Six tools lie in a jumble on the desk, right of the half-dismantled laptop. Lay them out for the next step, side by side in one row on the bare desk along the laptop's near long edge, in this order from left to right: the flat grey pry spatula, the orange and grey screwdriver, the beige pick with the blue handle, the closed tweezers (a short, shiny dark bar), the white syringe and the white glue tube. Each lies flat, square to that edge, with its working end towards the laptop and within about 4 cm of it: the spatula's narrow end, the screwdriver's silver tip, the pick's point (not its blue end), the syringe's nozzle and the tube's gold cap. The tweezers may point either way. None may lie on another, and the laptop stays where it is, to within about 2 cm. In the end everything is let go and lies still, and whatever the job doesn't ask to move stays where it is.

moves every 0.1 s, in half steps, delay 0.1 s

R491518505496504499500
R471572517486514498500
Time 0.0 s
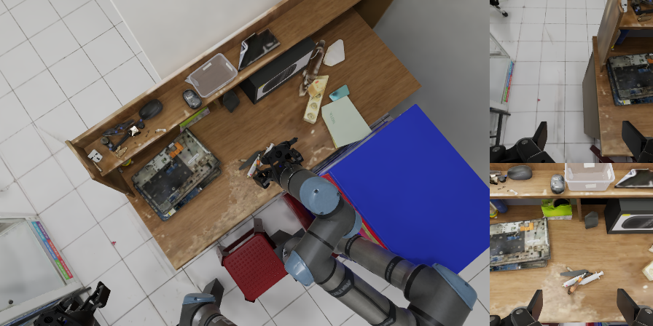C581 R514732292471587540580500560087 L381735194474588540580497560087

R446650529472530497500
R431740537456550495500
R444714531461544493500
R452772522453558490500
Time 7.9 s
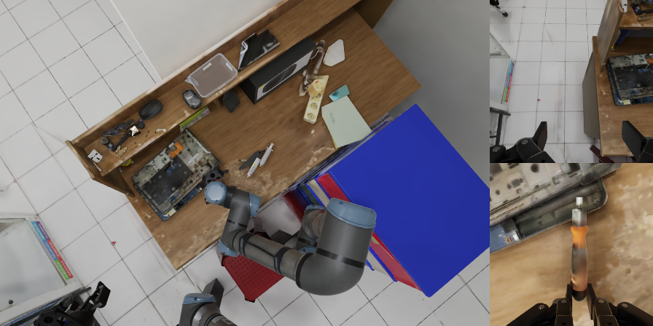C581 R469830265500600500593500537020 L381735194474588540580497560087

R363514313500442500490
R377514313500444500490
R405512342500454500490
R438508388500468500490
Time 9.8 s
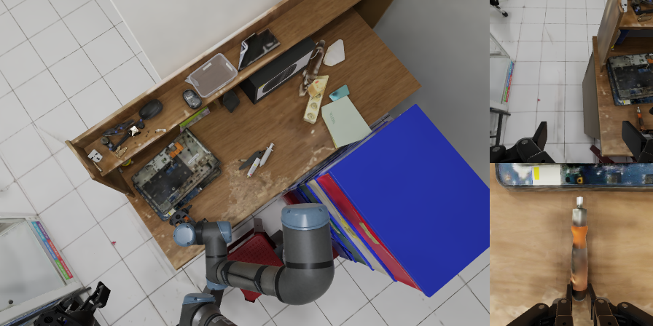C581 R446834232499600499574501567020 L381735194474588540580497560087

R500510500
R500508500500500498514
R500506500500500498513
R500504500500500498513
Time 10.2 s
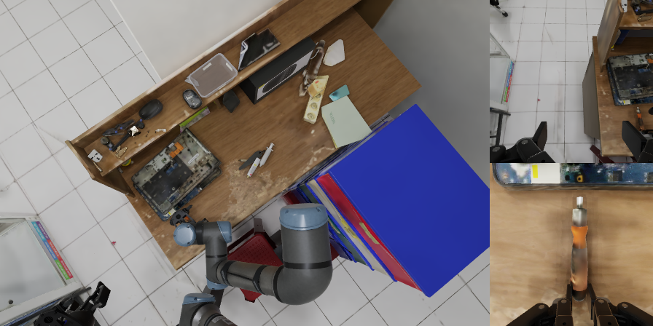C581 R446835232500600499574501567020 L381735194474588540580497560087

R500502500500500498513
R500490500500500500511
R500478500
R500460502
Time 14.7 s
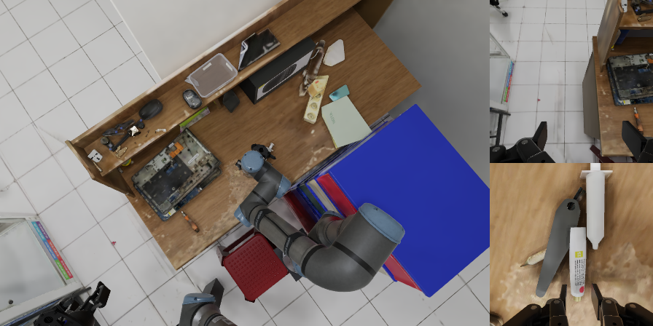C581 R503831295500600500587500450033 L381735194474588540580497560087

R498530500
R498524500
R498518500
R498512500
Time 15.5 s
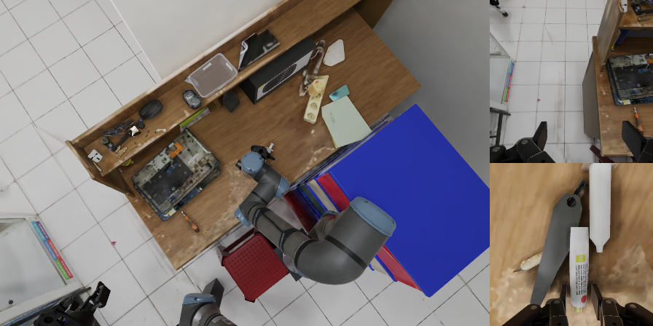C581 R503836295500600500587500451033 L381735194474588540580497560087

R500500500500500502467
R500500500500500500467
hold
R500500500500500500479
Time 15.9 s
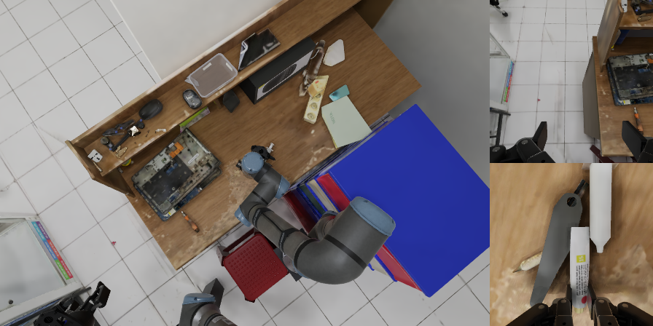C581 R503836295500600500587500451019 L381735194474588540580497560087

R500500500500500500483
R500488500500500500483
R500476500500500500483
R500456500
R498438502
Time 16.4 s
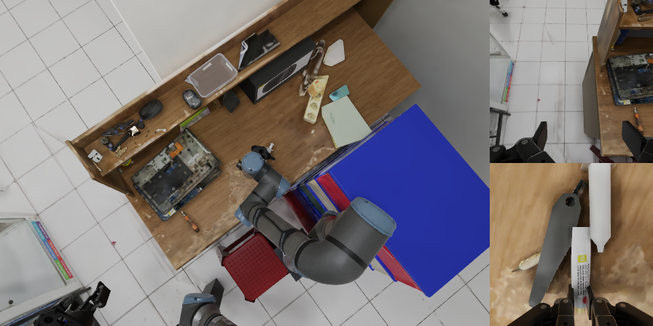C581 R503835295500600500587500451017 L381735194474588540580497560087

R498446502500518500490
R498460502500536500490
R498476502500570500490
R498486502502598500490
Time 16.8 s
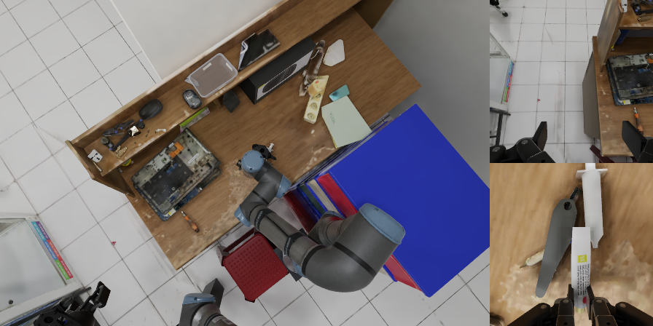C581 R503829295500600500584499445017 L381735194474588540580497560087

R498492502502620500490
R498494502502634500490
R498496502502624500490
R498496502500610500490
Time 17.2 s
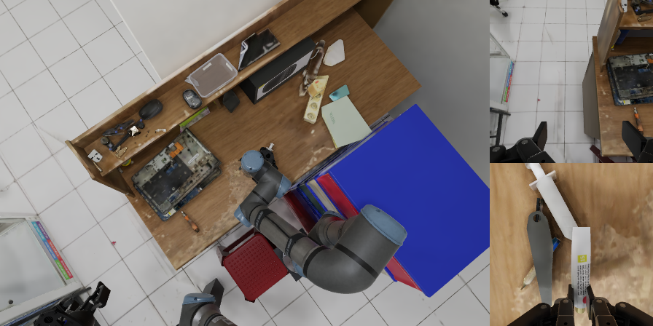C581 R503828295501600500551500414017 L381735194474588540580497560087

R498496502500576500490
R498496502500548502490
R498498502500526502490
R498498502500512502490
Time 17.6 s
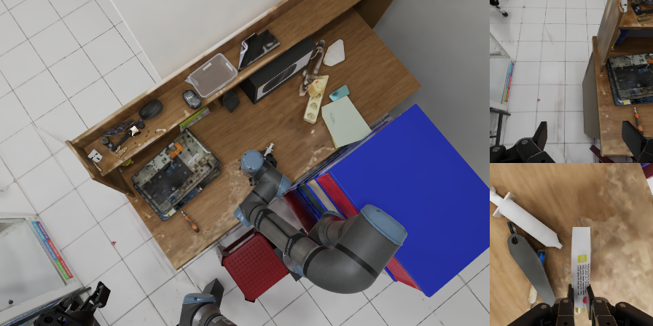C581 R503828295501600500517500401017 L381735194474588540580497560087

R498498502502506500490
hold
hold
hold
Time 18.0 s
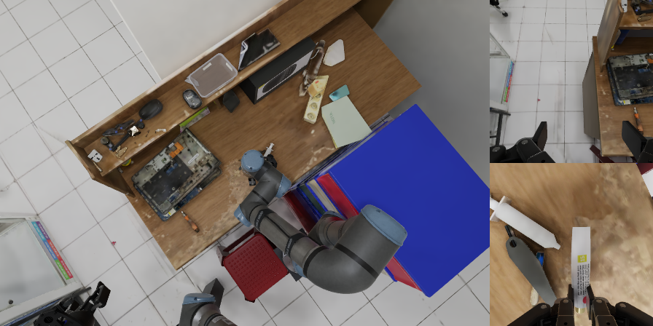C581 R502828295500600500512500401017 L381735194474588540580497560087

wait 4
R498500498498502500490
R492502497498506500490
R483502495498514500490
R469504493500524502490
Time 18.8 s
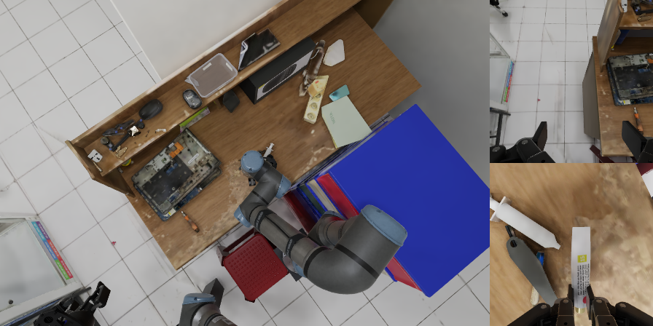C581 R502828295500600500512500401017 L381735194474588540580497560087

R457506491500534500490
R443506486500544500490
R434508485500552500490
R424508481500560500490
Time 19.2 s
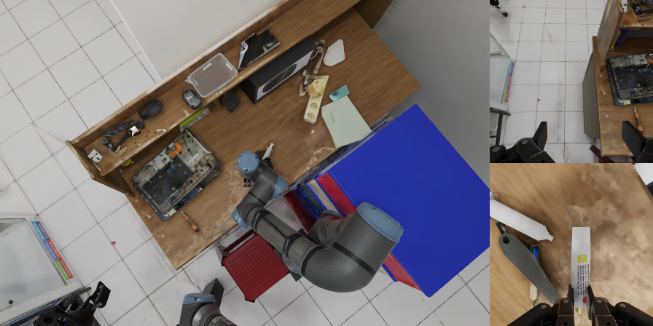C581 R498828294500600500499500400017 L381735194474588540580497560087

R419510476500564500490
R413510473500568500490
R412512469500570500490
R410512467500570500490
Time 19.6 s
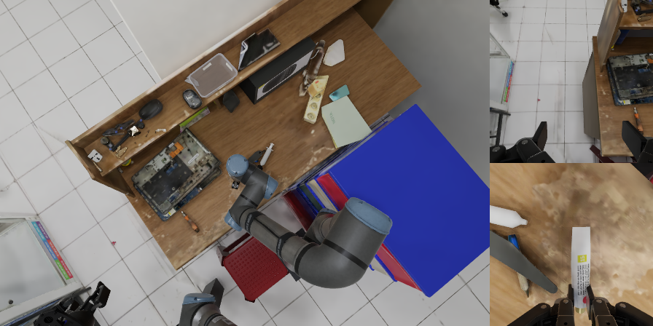C581 R488829291500600500473500404017 L381735194474588540580497560087

R413514465500570500490
R417512464500566500490
R423512465500562500490
R431512466500556500490
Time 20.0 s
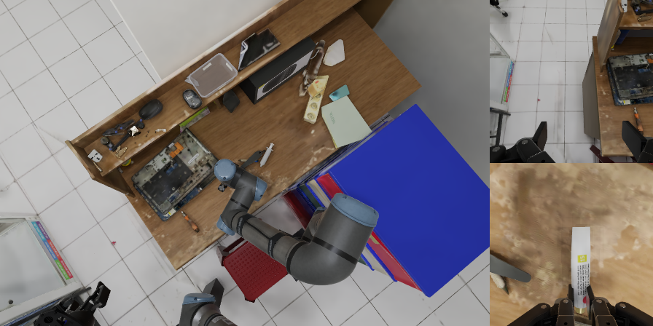C581 R478831287500600500447500415017 L381735194474588540580497560087

R440510470500548500490
R451510476500540500490
R463506482500530500490
R476504488500520500490
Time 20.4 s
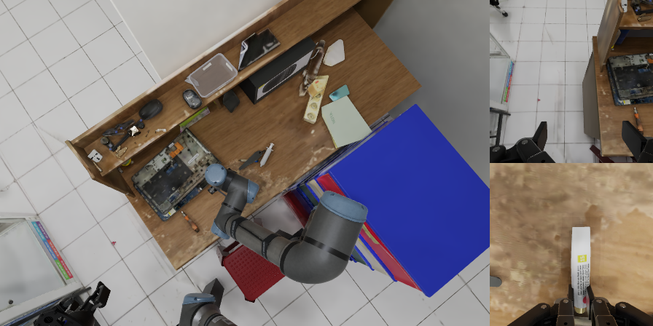C581 R471832283500600500430500428017 L381735194474588540580497560087

R485504493500512500490
R492502497
R496502499
hold
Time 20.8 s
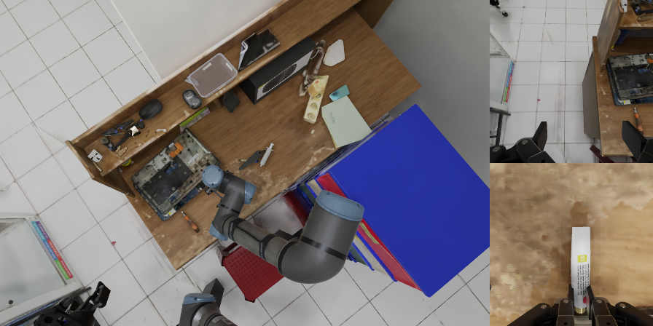C581 R469832282500600500426500433017 L381735194474588540580497560087

hold
hold
R498510500
R498518500
R500520500
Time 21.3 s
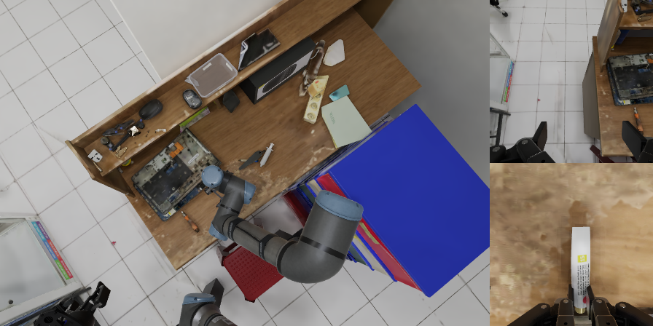C581 R468833282500600500425500433017 L381735194474588540580497560087

R500520500
R502516498
R502512498
R502508498
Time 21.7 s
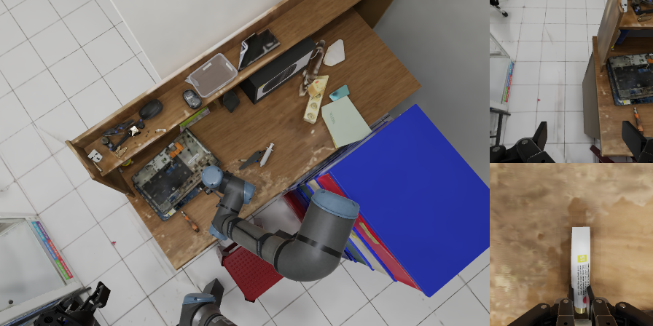C581 R468835282500600500425500433017 L381735194474588540580497560087

R502506498500498500514
R504504499500498500514
R504504499500498500514
R504502499500500500514
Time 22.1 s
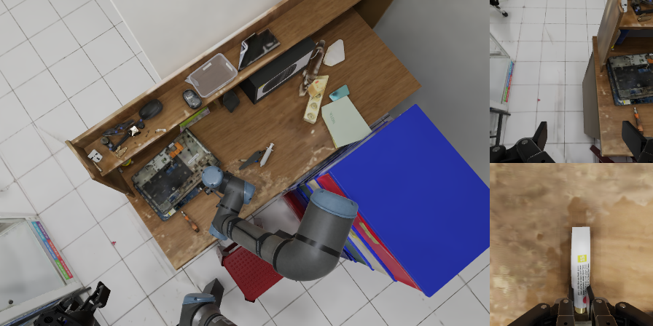C581 R468836282500600500426500433018 L381735194474588540580497560087

R502490500500500500511
R502476500
R500456500
R498438502
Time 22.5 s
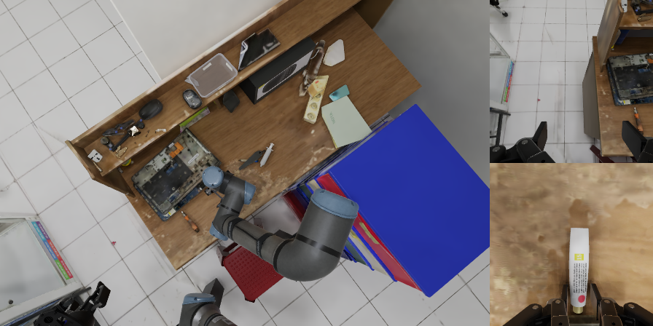C581 R469835281500600500426500433030 L381735194474588540580497560087

R498446502
R498458502
R498474502
R498484502
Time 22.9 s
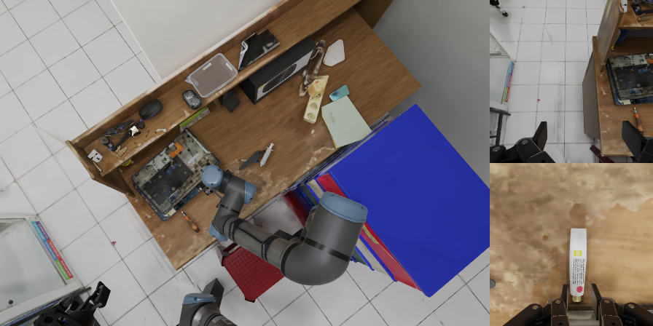C581 R469829281500600500426500433030 L381735194474588540580497560087

R498490502
R498492502
R498494502
R498496502
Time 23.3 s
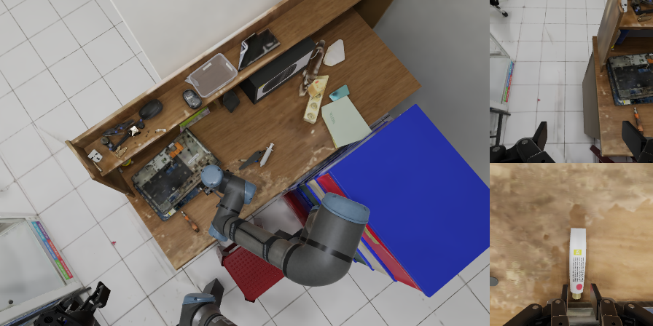C581 R469828282500600500426500433030 L381735194474588540580497560087

hold
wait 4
R504502503500496500500
R505502505500490500500
R509502508500482500500
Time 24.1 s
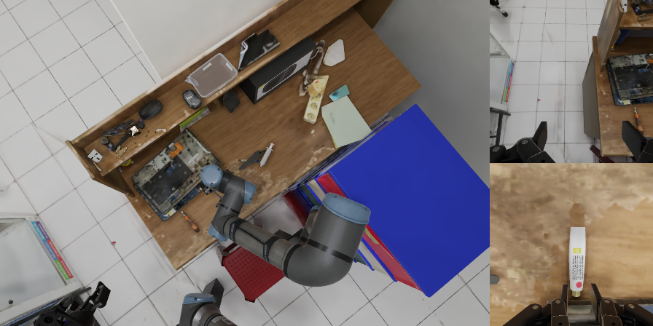C581 R468828282500600500426500433030 L381735194474588540580497560087

R514502513500474500500
R518504515500466500500
R523504518500460500500
R527502523500452500500
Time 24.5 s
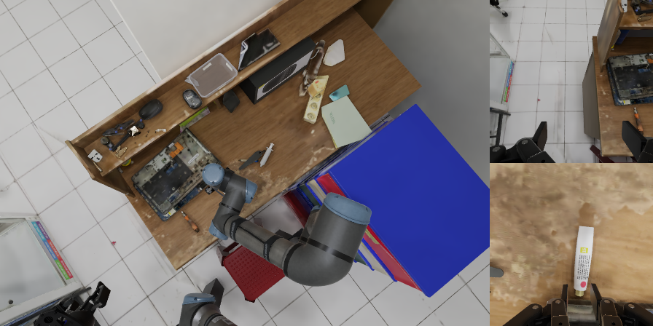C581 R470828283500600500433500426030 L381735194474588540580497560087

R528502525500446500500
R532502528500442500500
R534502528500436500500
R535502530500432500500
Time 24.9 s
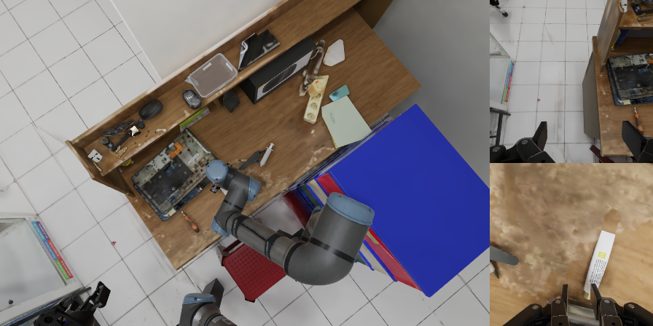C581 R473828286500600500450500413030 L381735194474588540580497560087

R539502531500430500500
R541500531500428500500
R541500531500426500500
R543500532500424500500
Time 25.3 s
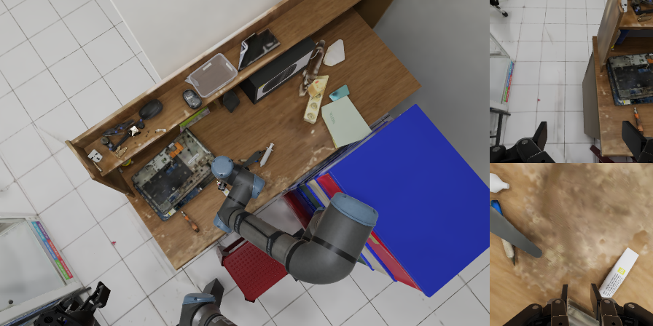C581 R477828290500600500477500403030 L381735194474588540580497560087

R543502532500422500500
R543502532500422500500
R543502532500424500500
R542502529500426500500
